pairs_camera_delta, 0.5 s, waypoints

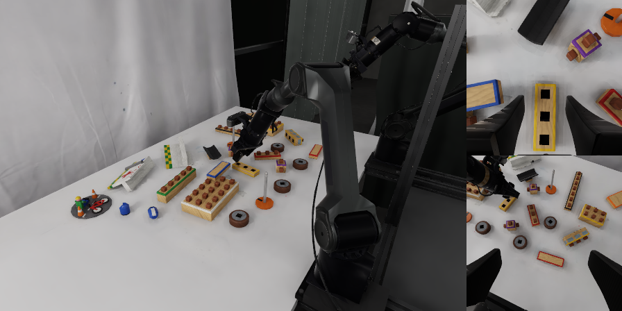R 336 -243 906, -66 59 46, 19 -46 87, 100. L 28 -3 943, -36 63 68, 65 -36 67, 49. Camera 497, 0 -88 -47

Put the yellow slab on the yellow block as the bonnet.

R: position x=+0 y=+0 z=+0 rotation rx=+0.0 ry=+0.2 rz=+0.0 | L: position x=-2 y=-5 z=+0 rotation rx=+1.0 ry=+0.1 rz=+0.6 grip=+1
